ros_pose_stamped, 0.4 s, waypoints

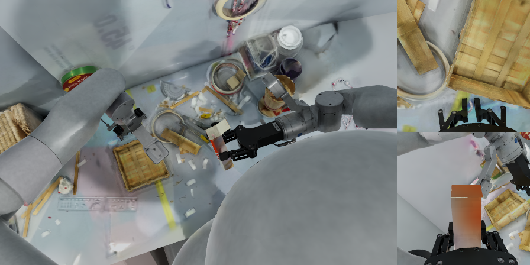R 235 -29 163, 1 100 1, 79 -1 -61, 38. L 394 163 11, 0 0 -100, -42 91 0, 11. Camera 118 71 905, 22 -8 -97, -33 -94 0
right_pose: {position: {x: 0.2348, y: -0.0289, z: 0.1629}, orientation: {x: -0.634, y: -0.308, z: -0.318, w: 0.634}}
right_gripper: {position: 0.0385}
left_pose: {position: {x: 0.3942, y: 0.1629, z: 0.0112}, orientation: {x: -0.215, y: 0.977, z: 0.000, w: 0.000}}
left_gripper: {position: 0.0114}

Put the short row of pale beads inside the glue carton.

right_pose: {position: {x: 0.2347, y: -0.0289, z: 0.1628}, orientation: {x: -0.635, y: -0.308, z: -0.317, w: 0.634}}
right_gripper: {position: 0.0000}
left_pose: {position: {x: 0.3940, y: 0.1637, z: 0.0092}, orientation: {x: -0.215, y: 0.977, z: 0.001, w: 0.001}}
left_gripper: {position: 0.0000}
